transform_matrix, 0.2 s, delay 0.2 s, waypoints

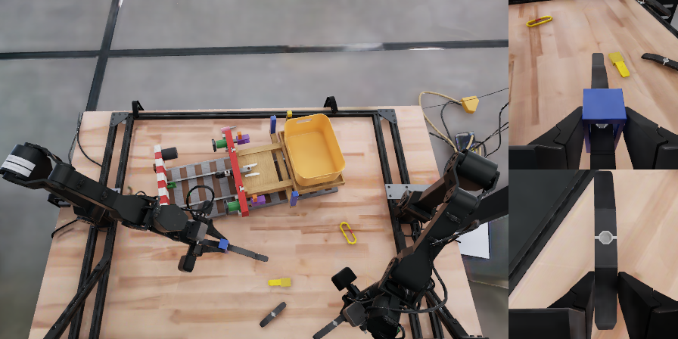R -283 -233 65, -27 42 -87, 84 55 0, 15. L -108 88 109, -22 -84 -50, -97 25 -1, 25. Camera -315 -10 1017, 43 1 -90, -1 -100 -1
right matrix: -0.473 0.838 -0.272 -0.283 0.727 0.546 0.416 -0.233 0.497 -0.001 -0.867 0.065; gripper: 0.015
left matrix: -0.133 -0.967 -0.216 -0.108 -0.482 0.253 -0.839 0.088 0.866 -0.007 -0.500 0.109; gripper: 0.025

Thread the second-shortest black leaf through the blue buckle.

right matrix: -0.476 0.836 -0.273 -0.283 0.725 0.549 0.417 -0.233 0.499 0.001 -0.867 0.101; gripper: 0.000
left matrix: -0.133 -0.965 -0.226 -0.108 -0.480 0.262 -0.837 0.088 0.867 -0.003 -0.498 0.109; gripper: 0.000
